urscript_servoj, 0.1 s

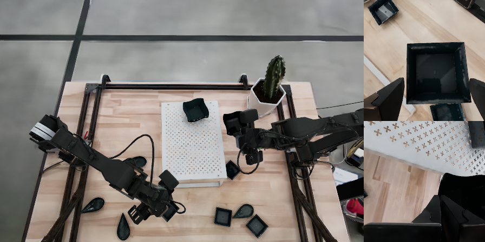R joints 8 66 54 -47 28 -20, 42 -173 195, 41 52 -75, 81 17 56, 1. L joints -28 100 78 -42 0 19, -200 89 150, -21 -41 -89, -70 70 -16, 60. Camera -305 24 1040, 43 0 -90, 1 -100 0
servoj([0.1397, 1.1550, 0.9343, -0.8153, 0.4885, -0.3439]) # right
rq_move(253) # right
servoj([-0.4807, 1.7426, 1.3539, -0.7411, -0.0078, 0.3258]) # left
rq_move(63) # left

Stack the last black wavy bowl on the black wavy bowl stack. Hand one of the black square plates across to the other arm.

servoj([0.1138, 1.1845, 0.9948, -0.8330, 0.4810, -0.3726]) # right
rq_move(255) # right
servoj([-0.4734, 1.7348, 1.3760, -0.7684, -0.0332, 0.3054]) # left
rq_move(98) # left
